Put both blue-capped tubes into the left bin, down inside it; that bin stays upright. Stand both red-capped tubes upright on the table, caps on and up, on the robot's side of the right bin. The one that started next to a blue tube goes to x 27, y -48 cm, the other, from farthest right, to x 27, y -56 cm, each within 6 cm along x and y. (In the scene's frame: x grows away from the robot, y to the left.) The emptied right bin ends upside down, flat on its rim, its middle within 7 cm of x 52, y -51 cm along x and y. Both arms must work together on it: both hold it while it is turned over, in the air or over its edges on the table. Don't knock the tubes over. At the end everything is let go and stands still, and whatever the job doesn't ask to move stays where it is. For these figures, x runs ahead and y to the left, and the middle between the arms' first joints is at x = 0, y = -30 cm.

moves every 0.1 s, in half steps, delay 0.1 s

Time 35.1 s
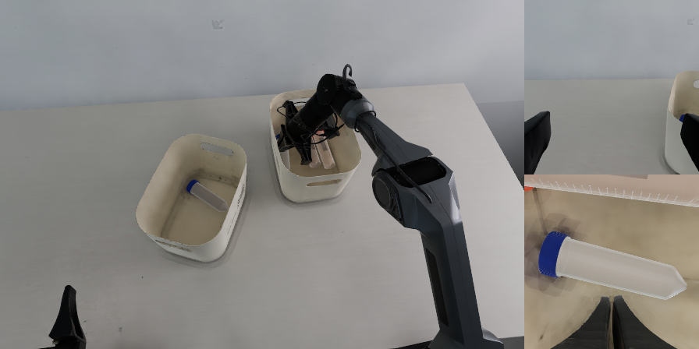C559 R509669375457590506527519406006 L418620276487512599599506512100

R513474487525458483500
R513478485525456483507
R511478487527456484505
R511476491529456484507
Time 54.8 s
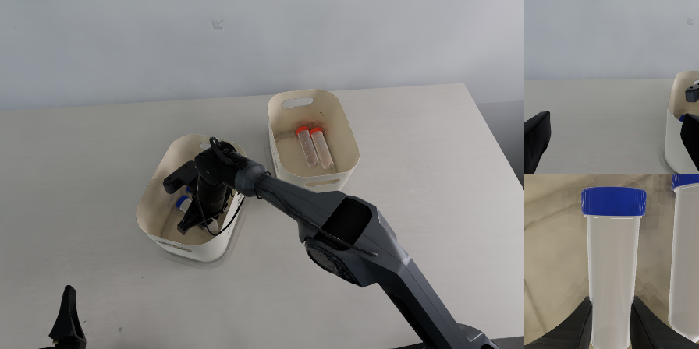C559 R464678328478597494560518578033 L418620276487512598599506512100

R498514498500498500511
R498514498
R500512498
R502512498
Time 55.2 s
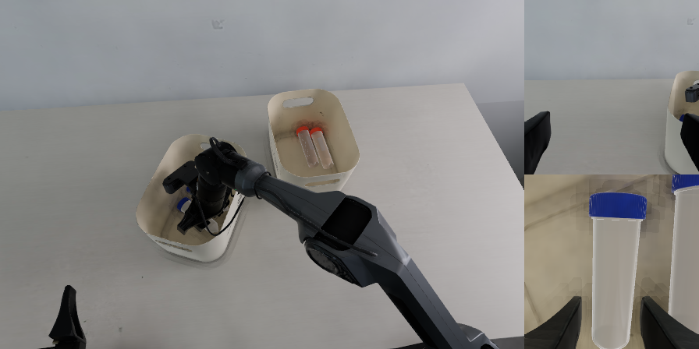C559 R464678329478597495559518579044 L418620276487512598599506512100

R502508498
R502504498
hold
hold
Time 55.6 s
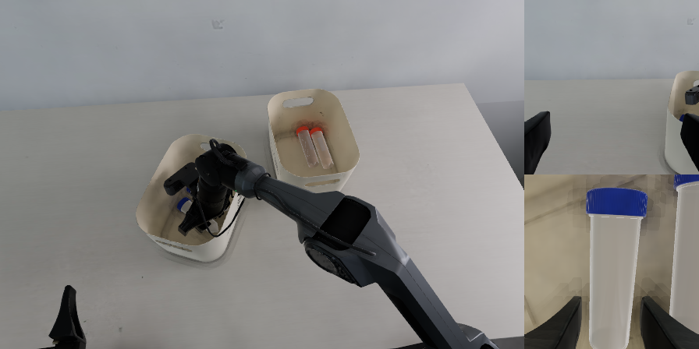C559 R464679328478597494559518579044 L418620276487512598599506512100

hold
hold
R498476500 L509494509494506496500
R498452500 L519488515488510493500
R500424500504504504500 L530482526481516489495
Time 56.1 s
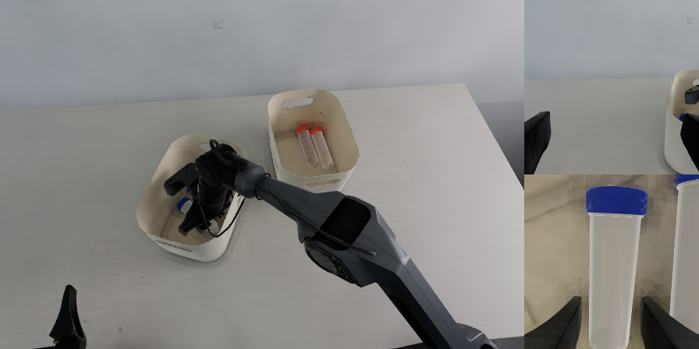C559 R464678329478597495559518579044 L418619277489514598599506510100

R502402498508506508500 L538478530479518487495
R502396498511508513500 L542478533477520485500
R504398500511510513500 L546480535477520485500
R504404502513510513500 L546482537477520485500
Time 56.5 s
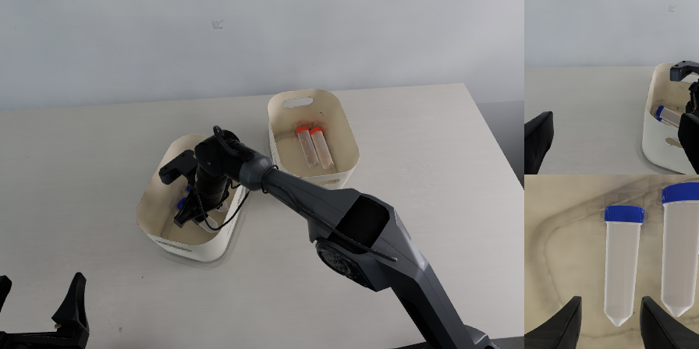C559 R464663328473596499560517578044 L424616282500526596600498500096

R504408506513510511500 L546484535479518487500
R507406512517512509500 L546486537479518485493
R511406517520512507500 L546486537479516485493
R515408519520512507500 L546488537479516485500
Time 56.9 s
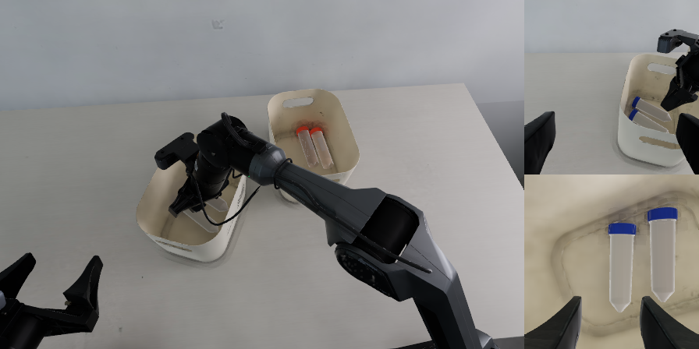C559 R465649330468594509563514577044 L431613287511537592599492491090

R525412526520514505500 L552486541479518483500
R534414530522514503500 L557486546477520481500
R528434526516512503500 L546490535483516485500
R546460533510510499500 L550490539483518485494
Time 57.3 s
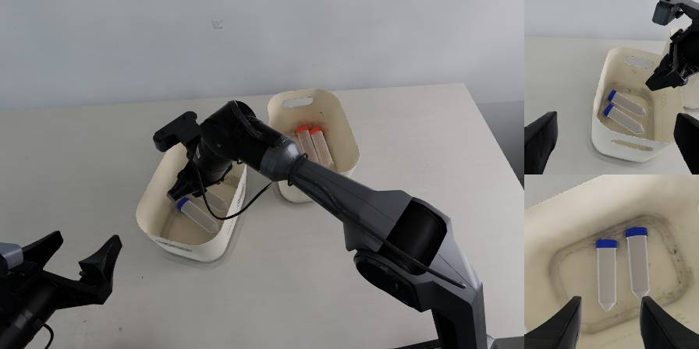C559 R467637333467592521566506575044 L438611294523546586597481484089

R564484542504510494500 L555490545481520483494
R579496549503512490500 L565488554479522481494
R585498553505510488500 L569488556479522479500
R585498551505510488500 L569490556481522477495
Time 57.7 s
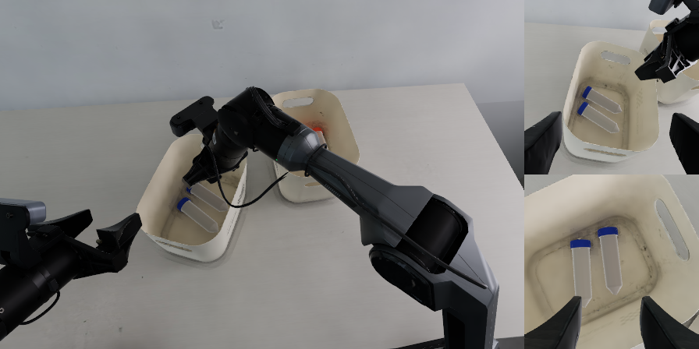C559 R477636340471592525570503571044 L446610302535552578593471478082

R585496549505508488500 L569490556481522477500
R583496547503508490500 L571492556483522477495
R583496547503508490500 L571490556485522475500
R585496547503510490500 L571490556485522475495
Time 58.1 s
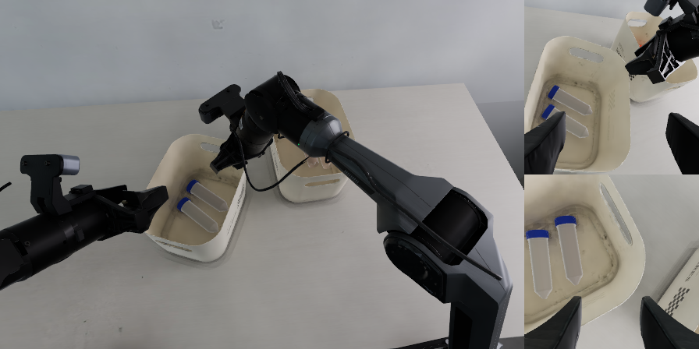C559 R489637348477593528573498569044 L456610313549555568586457473076

R585496545503510490500 L571490554485522475500
R585496545505510490495 L571490554488522473495
R585496545505508490495 L571490554488524473500
R585496545505508490500 L571490554490524471495
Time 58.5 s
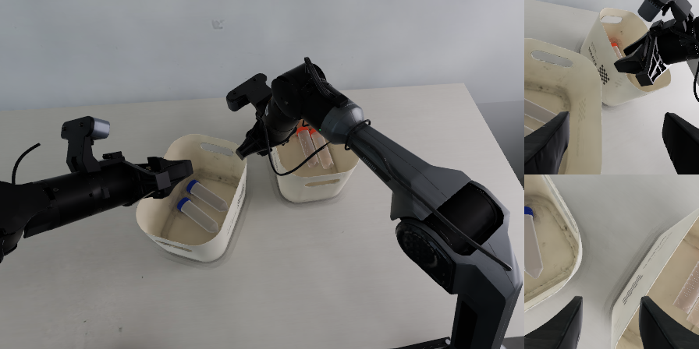C559 R502638356483594530576493565040 L465609323562552559577444469070

R585494547505510490500 L573490552492524469500
R583492547505510490500 L573488552494524468495
R583494547505510490500 L573486552494526468500
R583494547505510490500 L573484550496526466495
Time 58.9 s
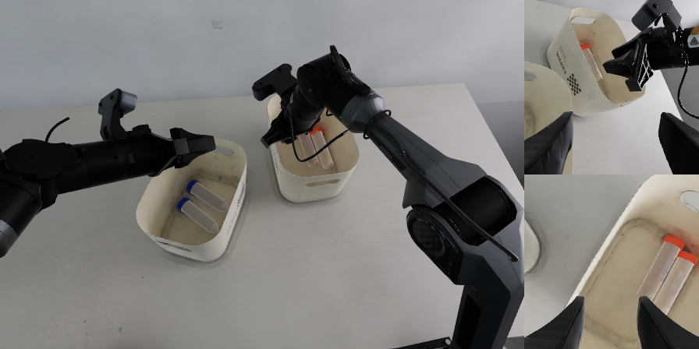C559 R514638363488594533578488561040 L474609334574544550564431466064

R583496549504510492500 L575484549498528466500
R569520546501512488500 L554486527499520476500
R555542543499514482500 L534486508501514486500
R536558534497516480500 L518486495502508492500
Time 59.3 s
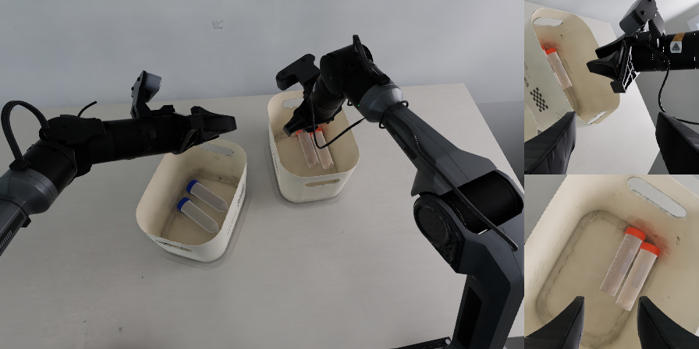C559 R525640370496594535580482557040 L482610341584535542551423463061

R523560523497516482500 L514484493502506494500
R513550517497514486500 L514488493502506496500
R505526512500510492500 L513490491502506496500
R501518510500508496500 L510490493502504496500
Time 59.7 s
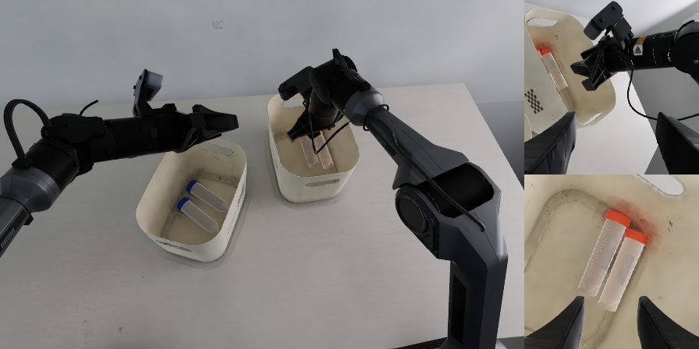C559 R528650373507595532581476553040 L483608341585534541550423461061

R501516510500508496500 L506494494
R501516510500508496500 L504498498
R505516510500508496500
R506514508500506496500
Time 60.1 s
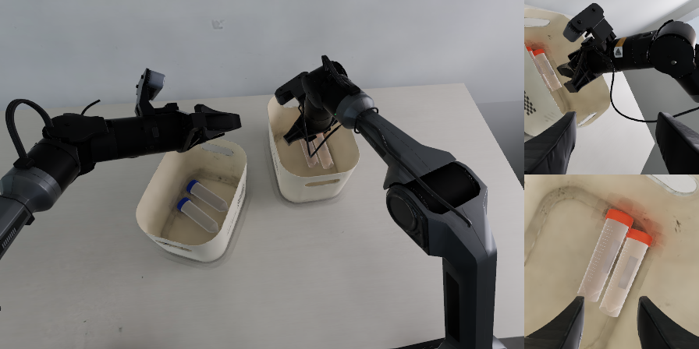C559 R528654374510595531582475552040 L484608340585532541548422460061

R504512508500506496500
R502512508500506496500
R502510506500506496500
R504504504
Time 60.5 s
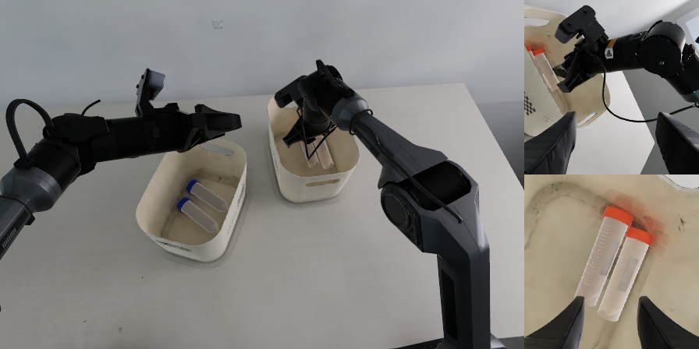C559 R528657374512594531582473551040 L484608340586532541548422460061

R504500502
R504496502
R504494502
R504494502
R504494502
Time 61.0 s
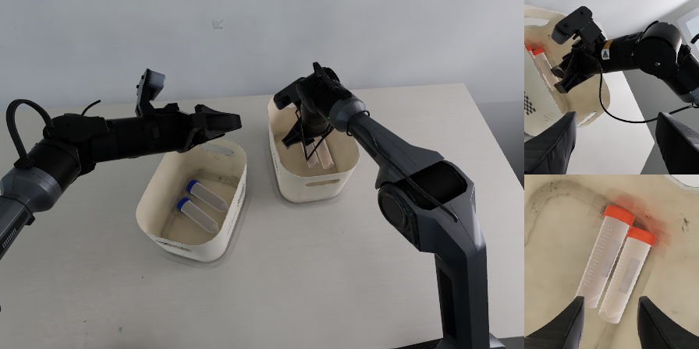C559 R528657375513594531582473550040 L484608340586532540548422460061

R504496500
hold
hold
hold
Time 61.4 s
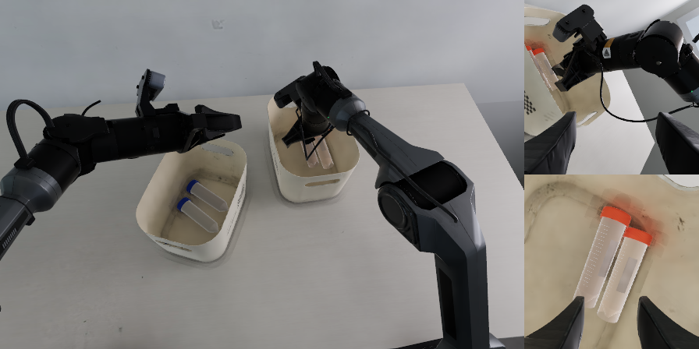C559 R528657375513594531583472549040 L484608340586532540548422460061

hold
hold
R500512502500510502500
R502524502500518502500
R504546502500532502500
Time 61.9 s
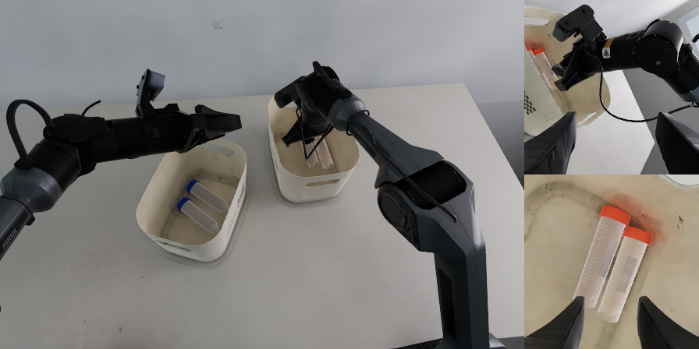C559 R529658375514594530585473545040 L484608340586532540548422460061

R504560500500540504500
R500568502498546506500
R496568504497548510500
R494546504500532508500
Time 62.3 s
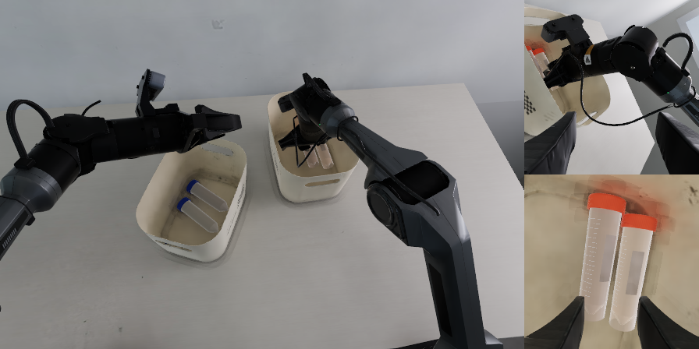C559 R529669375519595525594475524040 L484608340586532540548422460061

R496540504500522506500
R494536506500514504500
R494536508500510504500
R496526506498508504500
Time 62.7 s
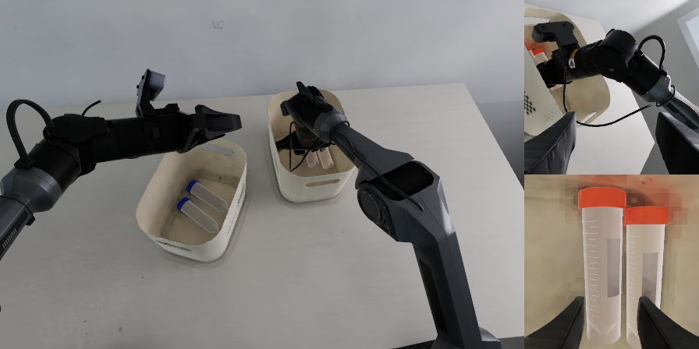C559 R529675375520595522596476514040 L484608340586532540548422460061

R496522508
R494518508
R496520508
R498520506
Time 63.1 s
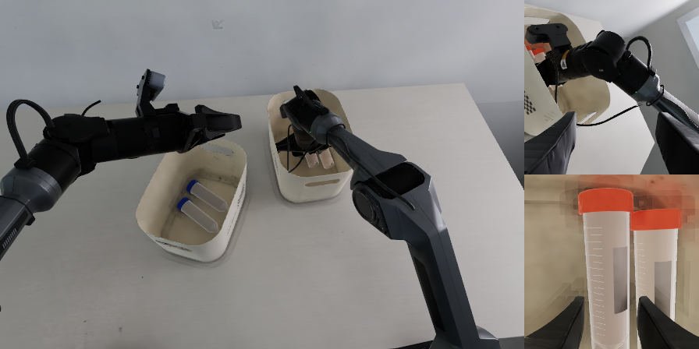C559 R529678377521595522596476513040 L484608340586532540548422460061

R498520506
R498518506
R498516506
R498512506502500504493
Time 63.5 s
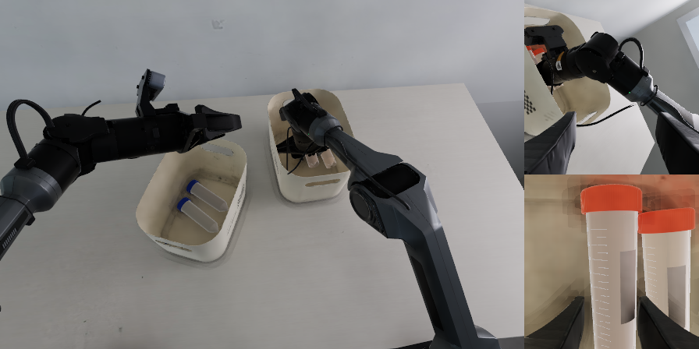C559 R528680377521595521596476513040 L484608340586532540548422460061

R498512506502500502493
R500512504500500502488
R500512502500500502491
R500512502500500502471
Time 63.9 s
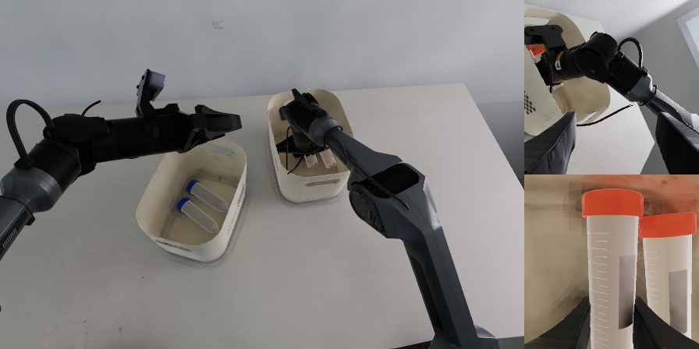C559 R528681377520595522596476513028 L484608340586532540548422460061

R500512502500500502472
R500510502500500502474
R500510502500500502474
R500510502500500502474
R500508502
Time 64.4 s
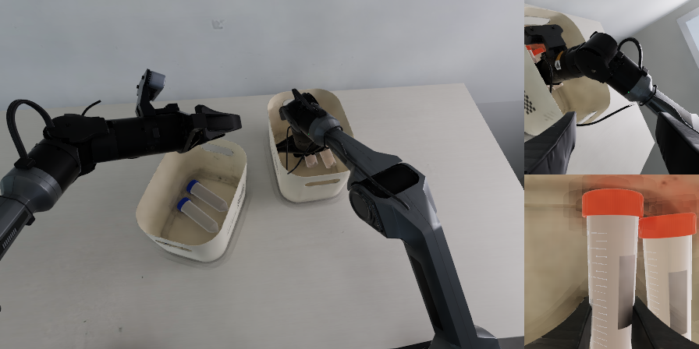C559 R528681378520595522596477513027 L484608340586532540548422460061

R500508500
R500508498
R500508498
R500508498
